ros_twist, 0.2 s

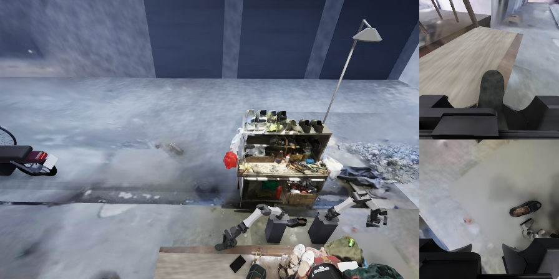R -35 -641 49, -20 -27 -94, -80 61 -1, 73. L -297 813 63, -40 73 -55, 88 47 -1, 61. Camera -1209 934 1946, 81 2 -59, 3 -100 0

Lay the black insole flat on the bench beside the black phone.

right_twist: {linear: {x: -0.108, y: -0.007, z: -0.099}, angular: {x: 0.02, y: 0.05, z: -0.47}}
right_gripper: {position: 0.073}
left_twist: {linear: {x: -0.124, y: 0.036, z: 0.028}, angular: {x: 0.19, y: 0.08, z: 0.09}}
left_gripper: {position: 0.056}
